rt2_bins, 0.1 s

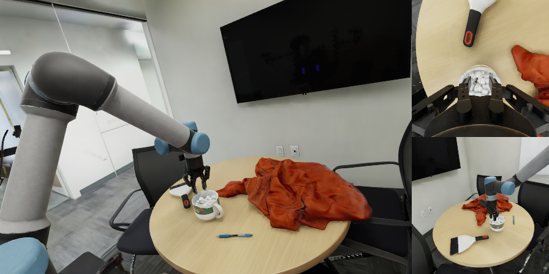R 604 32 125, -5 4 -100, 91 -42 -6, 39. Camera -19 -514 561, 79 56 -25, 52 -82 -23

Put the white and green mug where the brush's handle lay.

0 123 111 128 134 122 134 139
